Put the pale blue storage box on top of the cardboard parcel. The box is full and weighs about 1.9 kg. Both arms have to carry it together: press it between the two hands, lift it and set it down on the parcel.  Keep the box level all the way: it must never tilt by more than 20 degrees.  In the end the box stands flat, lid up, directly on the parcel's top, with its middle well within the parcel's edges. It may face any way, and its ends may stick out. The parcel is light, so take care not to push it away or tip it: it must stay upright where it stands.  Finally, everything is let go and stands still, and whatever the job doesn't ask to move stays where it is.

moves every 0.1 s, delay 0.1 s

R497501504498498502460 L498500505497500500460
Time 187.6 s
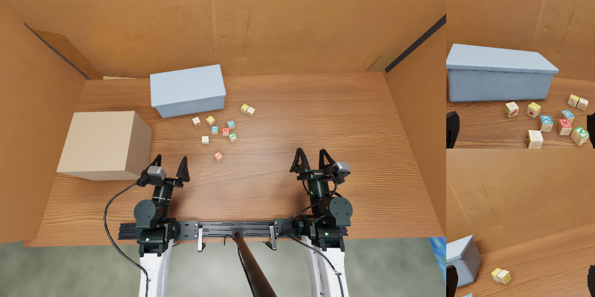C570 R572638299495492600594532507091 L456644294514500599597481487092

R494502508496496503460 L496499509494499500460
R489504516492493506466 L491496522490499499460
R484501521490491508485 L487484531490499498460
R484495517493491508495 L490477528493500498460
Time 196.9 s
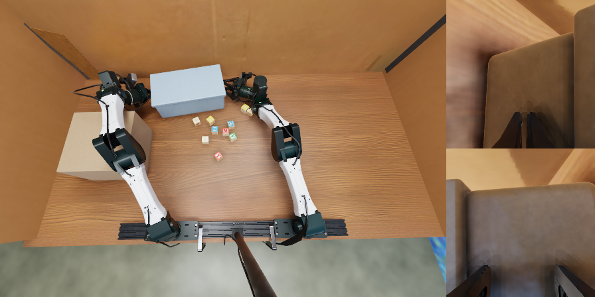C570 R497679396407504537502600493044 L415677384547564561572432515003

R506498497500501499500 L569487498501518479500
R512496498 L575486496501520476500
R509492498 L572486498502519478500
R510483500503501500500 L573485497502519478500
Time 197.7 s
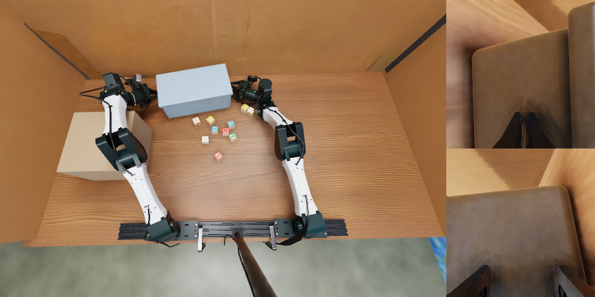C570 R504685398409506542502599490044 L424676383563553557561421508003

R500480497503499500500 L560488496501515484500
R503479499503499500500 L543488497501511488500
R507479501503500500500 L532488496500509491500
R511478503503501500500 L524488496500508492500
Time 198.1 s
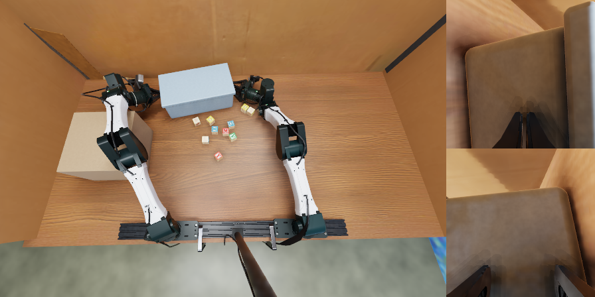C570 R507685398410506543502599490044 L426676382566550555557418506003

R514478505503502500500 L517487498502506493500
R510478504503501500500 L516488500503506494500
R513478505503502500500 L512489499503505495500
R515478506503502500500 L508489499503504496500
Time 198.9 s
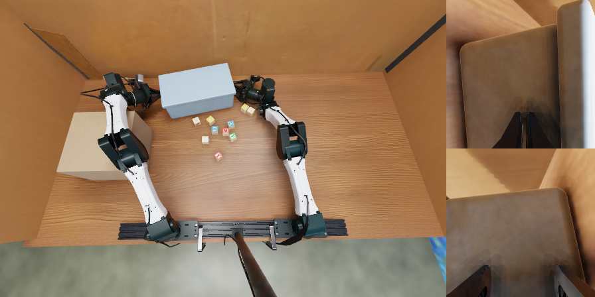C570 R508685398410506542502599489044 L427674381569549553555417506003

R520477510504504500500 L497493500503501499500
R518478509503504500500 L497497500
R513477507504503500500 L497499498
R510477506504503500500 L498495498
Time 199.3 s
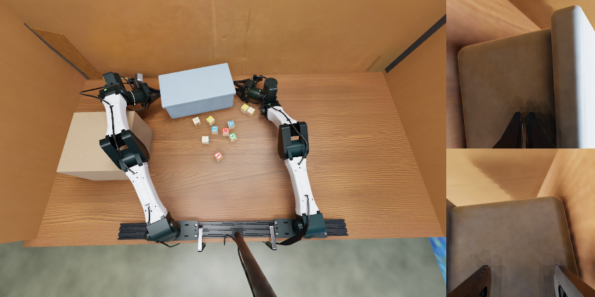C570 R510685399410506544502599489044 L426674382569548553555416504003

R510477506504503500500 L499495498
R510477506504503500500 L499495498
R510477506504503500500 L499495498
R510477506504502500500 L499495498
R508478505503502500500 L499495498
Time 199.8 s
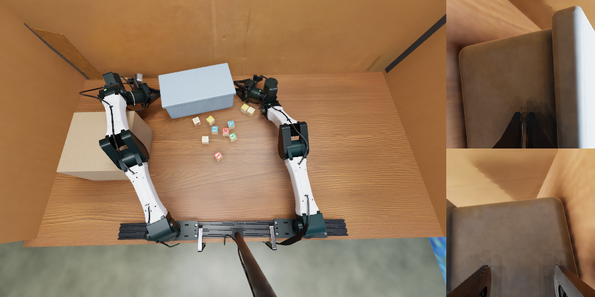C570 R511685400410506544502599489044 L426674382569548553555416505003

R505480504503501500500 L499495498
R502482502503501500500 L499495498
R501484502503501500500 L499495498
R501484502503501500500 L499495498
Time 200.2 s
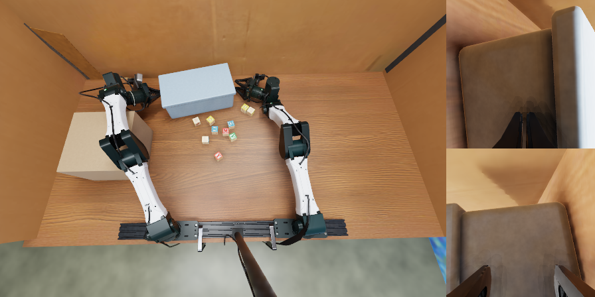C570 R513683400411506545501599489044 L426674382570548553555416504003

R501484501503500500500 L499495498
R501484501503500500500 L499495498
R501484501503500500500 L499495498
R501484502503501500500 L500496498
R501484502503501500500 L500496499
R501486501 L501495499
R501489501 L500493500
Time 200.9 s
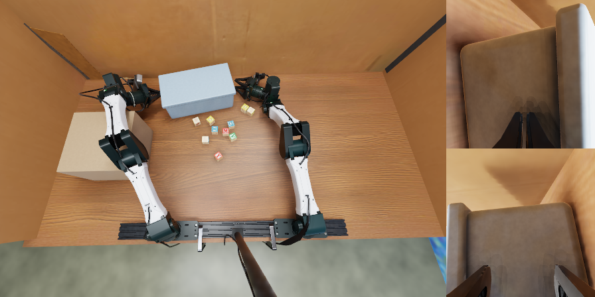C570 R513682401411505545501600491044 L426674381570548553554416505003

R501492501 L501494500
R501494501 L500494500
R501494500 L500494500
R501494501 L500494500
R501494500 L500494500
R501494500 L500494500
R501494501 L500494500
R497493501503500500500 L499494500501499500500
R493493501505500500500 L498494501502498500500
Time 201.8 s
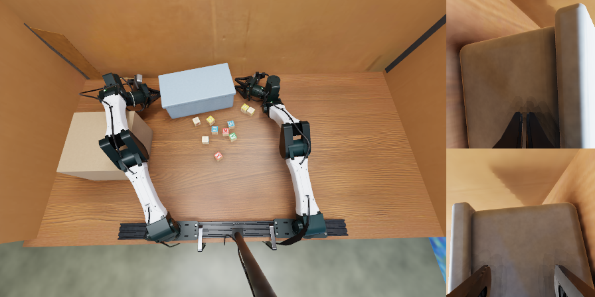C570 R513681401411505545501600491044 L426674381570548553554416505003

R485493501506500500500 L498493502502497500500
R479494501508500501500 L499489502502496500500
R477499500506500500500 L502486502502497500500
R476510497 L504487501
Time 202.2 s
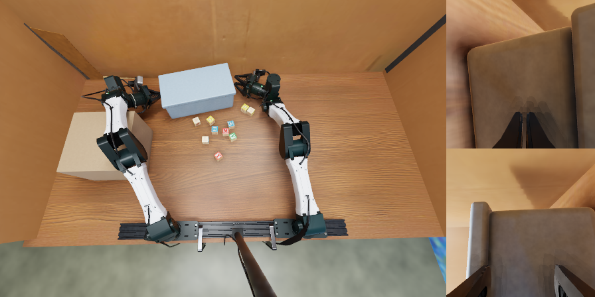C570 R511675402411501545500600498044 L425677382569546555554416503003

R476521493499499499500 L510488502
R476523492499498499500 L517489503500500499500
R479511493501498500500 L516476502502501498500
R481498493503498500500 L514462502505502498500
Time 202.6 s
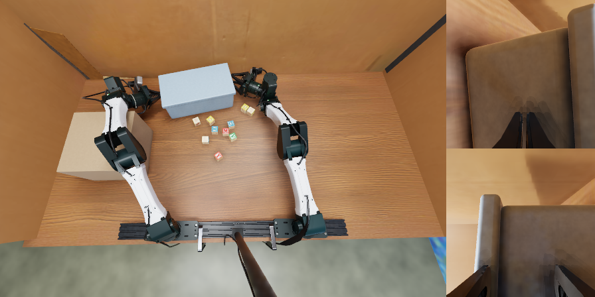C570 R507674401411500545500600500044 L426676382569546557553415504003

R481484494505498501500 L514448503508503498500
R482471494506497501500 L514440503509504497500
R482472494506497501500 L513451503508504498500
R482472493506497501500 L512460504507503499500
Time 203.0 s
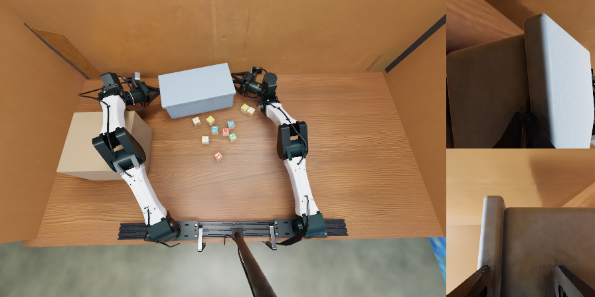C570 R507673402411499546500600501044 L426670381569543557552414502003

R482472493506497501500 L513461504509504498500
R482473493506497501500 L513461504509504498500
R482473493506497501500 L513461504508504498500
R482473493506497501500 L513461504508504498500
R482473493506497501500 L513461504509504498500
R482473493506497501500 L513461504509504498500
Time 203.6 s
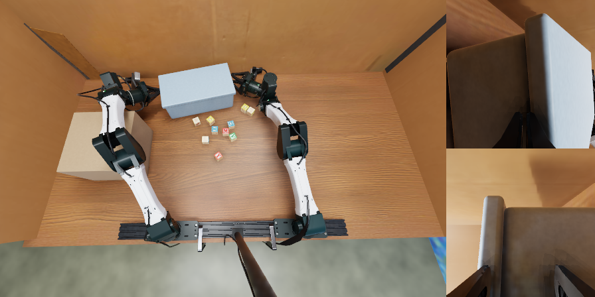C570 R507673402411499547500600501044 L426669381569544557552415503003

R483475494505497501500 L513461504509504498500
R484483493503496500500 L513461504509504498500
R491494495501497500500 L514461504509505498500
R492497495501497500500 L515461504509505498500
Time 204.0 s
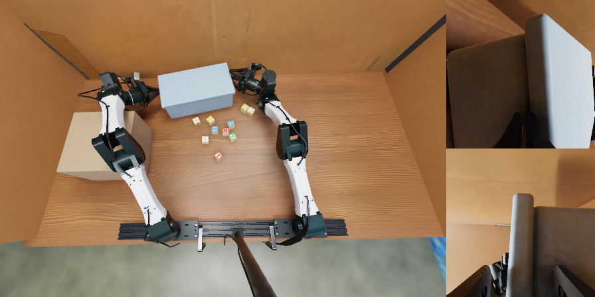C570 R505667402412497547499600505044 L426669381569544557552415503003

R492497495501497500500 L515461505509505498500
R492497495501497500500 L515461505509505498500
R492497495501497500500 L515461505509505498500
R492497495501497500500 L516461505510505498500
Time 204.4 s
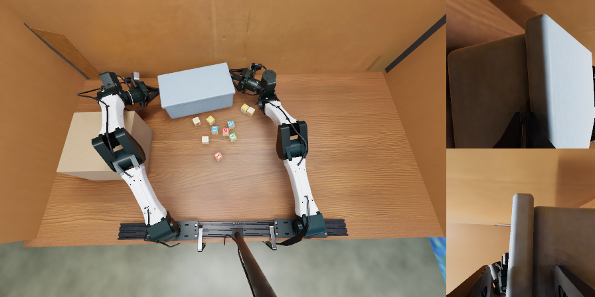C570 R505667402412497547499600505044 L426669381568545557552415504003

R492497495501497500500 L516462505510505497500
R492497495501497500500 L516462505510505497500
R492497495501497500500 L516462504509505497500
R493497496 L517463503509505497500
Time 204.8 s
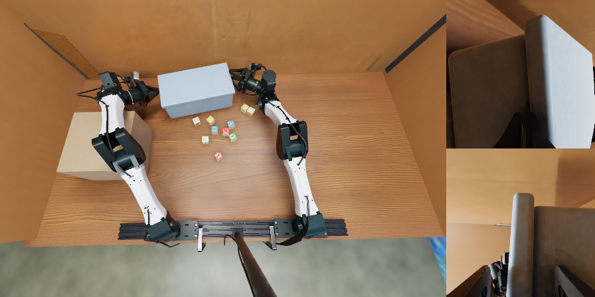C570 R505667402412497547499600505044 L425669382568545558553415504003

R493491496502497500500 L517462503509506497500
R493486496503497501500 L517463503508506497500
R493482497504497501500 L517462503509506497500
R494481497504498501500 L517462504510506497500
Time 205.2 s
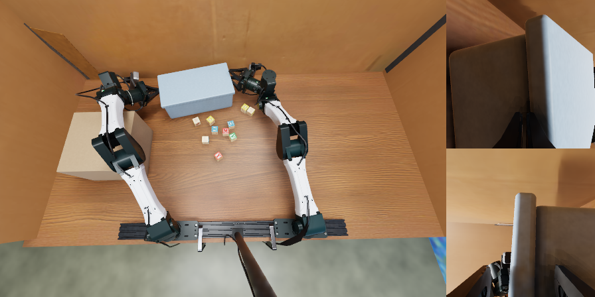C570 R505666402412496547499600506044 L425669381567546558553416505003

R495481497504498501500 L518462504510506496500
R495482497503498501500 L519462504510506496500
R495480498504498501500 L519462504510506496500
R495477498505498501500 L520463503509507496500
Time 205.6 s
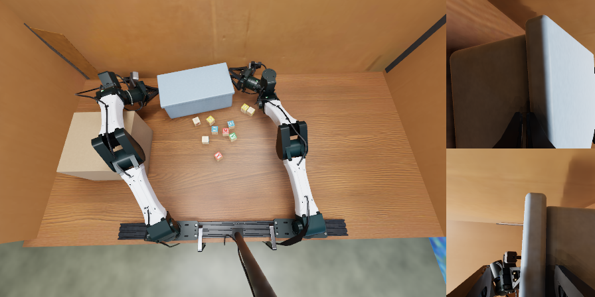C570 R504664402411495546499600508044 L424669382567546558554416505003

R496479498504498501500 L520463502509507495500
R497483498503498501500 L521462503509507495500
R497483498503498501500 L521462503509507495500
R497483498504499501500 L521462503509507495500
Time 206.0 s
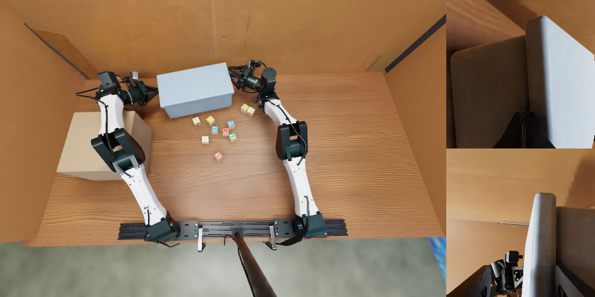C570 R504663402411495546499600509044 L424669382567546559554416505003

R498483498504499501500 L521462503509507495500
R498484498504499501500 L521462503509507495500
R497484498504499501500 L521462503509507495500
R497484498504499501500 L520463503509507495500
R497484498504499501500 L520465502509507495500
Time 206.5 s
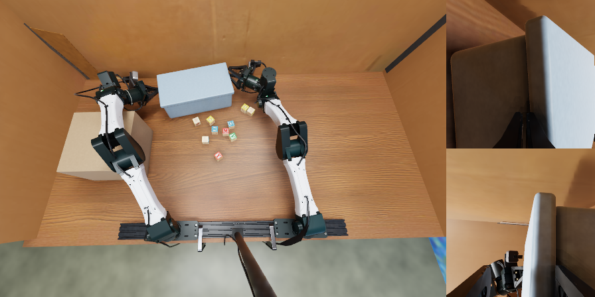C570 R504663402411495546499600508044 L424668382566546559554416504002

R497484498504498501500 L520469501508507495500
R497484497504498501500 L520472499507507495500
R497483497504498501500 L520471499507507495500
R497496497503499501500 L520485500506506495500
R497509498502501501500 L519498500506505496500
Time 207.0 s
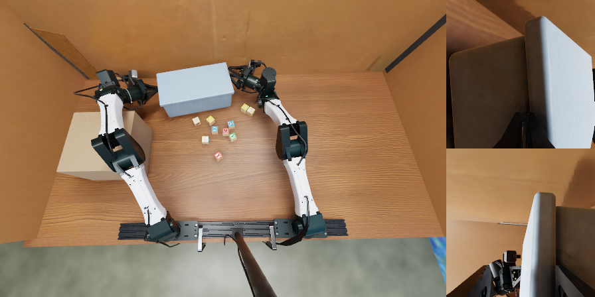C570 R504663402411495546499600508044 L424667383566546560555416503002

R502522500500502500500 L519512498503504496500
R506536503496504500500 L519521492498504496500
R515538507494505499500 L515521492496503497500
R524542511492506499500 L511525492494502498500
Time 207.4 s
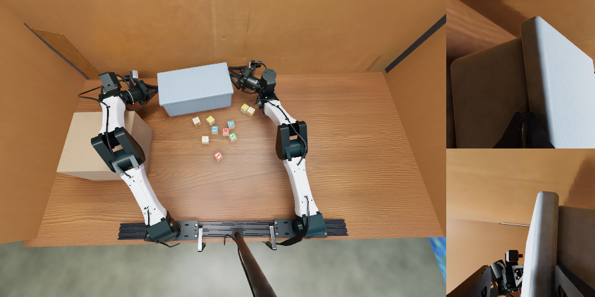C570 R504663402412493546498599512044 L424669384566542562556417498002

R531542514490507499500 L507525492493501498500
R537541517490507498500 L504525492492500499500
R537541511490507498500 L504522492493500499500
R536540505491507499500 L504519493493501499500
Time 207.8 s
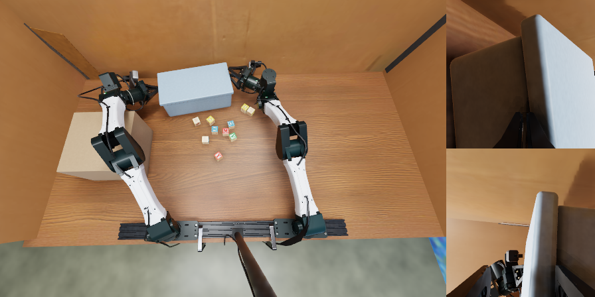C570 R504663402412493546498599511044 L424669384566542562555417498002

R535540499491507499500 L503517494494500499500
R533535497491507499500 L502515496496500500500
R532528499492507499500 L502515497497501500500
R532523501493507499500 L502514497497501500500
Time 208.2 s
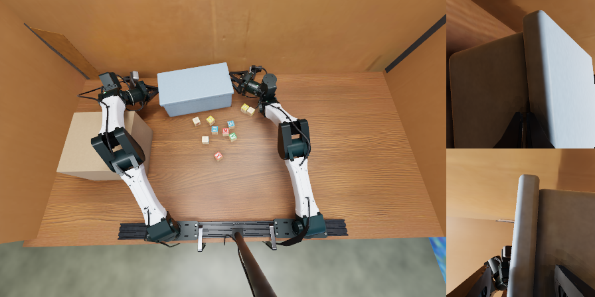C570 R505667398411495546499600509044 L424669383567543561554416501002

R532523505493508499500 L502514497497501500500
R531524506494507499500 L502512498
R530524505494507499500 L502510498
R529524504494507499500 L501509498
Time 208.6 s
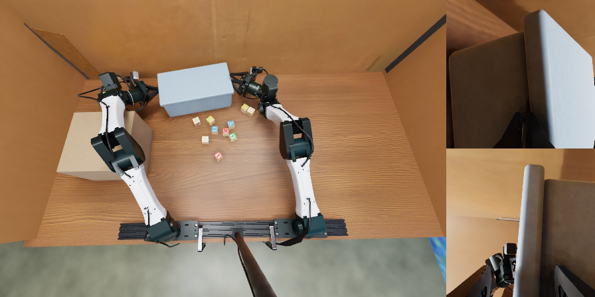C570 R506666396411495546499600509044 L425669383567544560554416502002

R529523503494507499500 L501508499
R529523506494507499500 L501508499
R529525508494507499500 L501508500
R528525510494507499500 L501508500
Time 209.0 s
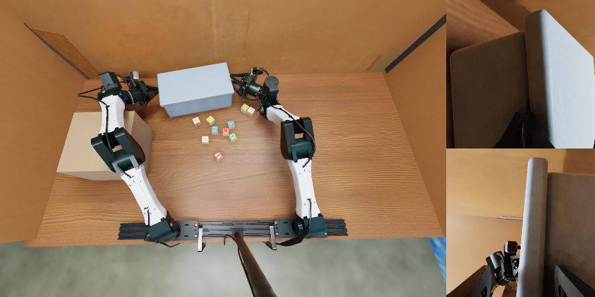C570 R506665394411495546499600509044 L425669383566545560554416503002

R528525510494507499500 L501508500
R528525510494507499500 L501508500
R528525510494507499500 L501508500
R528525510494507499500 L501508500
R528525510494507499500 L501508500
R525523509494506499500 L501508500
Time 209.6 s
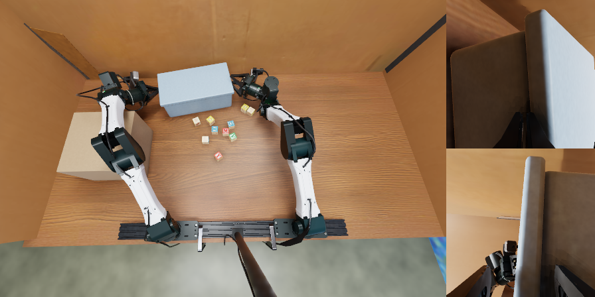C570 R507666393411495546499600508044 L425669383566545560554416503002

R521518508496505500500 L501508500
R513515506497504500500 L501508500
R506514503497502500500 L501508500
R503515502496502500500 L501508499
